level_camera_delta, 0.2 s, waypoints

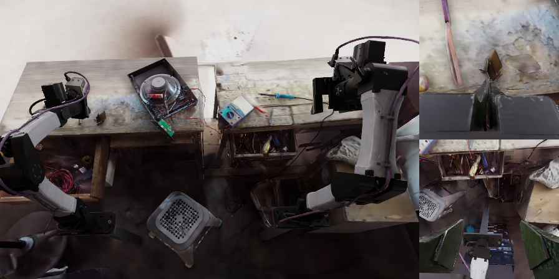R 377 620 441, -2 88 47, 100 0 6, 87. L -515 826 582, 2 66 75, 100 4 -7, 0. Camera 933, 0 88 47, 100 0 0

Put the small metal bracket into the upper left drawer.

R500500500 L503502504498505499530
